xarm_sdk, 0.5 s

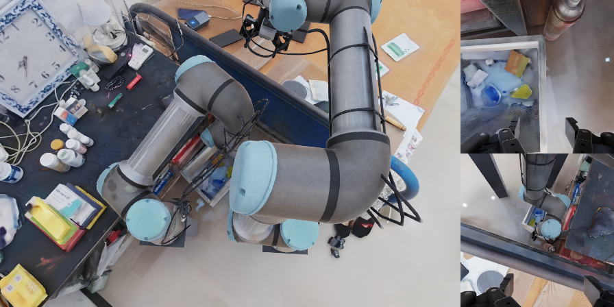R 536 -83 1000, -4 13 -99, 25 96 12, 88. L 433 -22 382, -11 -11 -99, 70 -71 0, 62. Camera -32 -13 1698, 30 1 -95, 5 -100 1
right.set_servo_cartesian([536.1, -82.8, 1000.0, 173.3, -4.1, 165.9])
right.set_gripper_position(849)
left.set_servo_cartesian([433.4, -22.3, 382.3, 179.9, 8.7, 44.5])
left.set_gripper_position(600)

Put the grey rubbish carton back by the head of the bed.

right.set_servo_cartesian([536.2, -82.7, 1000.0, 173.3, -4.1, 165.8])
right.set_gripper_position(850)
left.set_servo_cartesian([453.3, -12.5, 342.5, 180.1, 8.8, 48.7])
left.set_gripper_position(596)
